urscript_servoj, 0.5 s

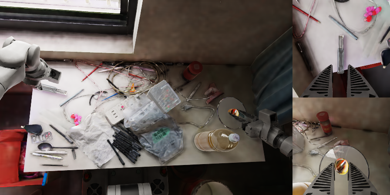R joints -81 -52 39 -108 29 -58 44, 440 -504 128, 56 21 -80, 27 -96 -6, 42. L joints -47 38 135 -60 -18 3 -60, 600 395 97, 4 17 -98, -97 25 1, 45. Camera 300 69 1020, 24 -15 -96, -4 -99 15
servoj([-1.4206, -0.9159, 0.6834, -1.8873, 0.5058, -1.0162, 0.7660]) # right
rq_move(165) # right
servoj([-0.8221, 0.6547, 2.3478, -1.0479, -0.3174, 0.0547, -1.0427]) # left
rq_move(159) # left

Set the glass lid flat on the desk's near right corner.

servoj([-1.5897, -0.7928, 0.8028, -1.9407, 0.4548, -0.9610, 0.7602]) # right
rq_move(188) # right
rq_move(157) # left
